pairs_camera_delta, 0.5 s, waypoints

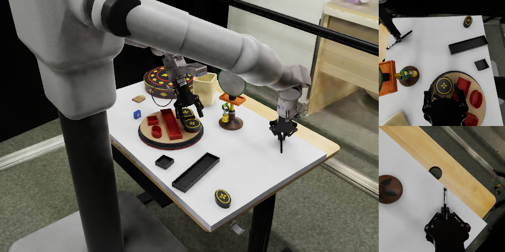R 311 37 1344, 7 62 78, 98 8 -16, 7. L 9 -28 1341, 33 94 12, -78 34 -52, 67. Camera 783, 0 -83 -55

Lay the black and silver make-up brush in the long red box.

R: position x=-10 y=-147 z=-100 rotation rx=-0.6 ry=-0.3 rz=-0.4 grip=-7 | L: position x=-172 y=-54 z=+82 rotation rx=-19.4 ry=+3.4 rz=-20.9 grip=-21
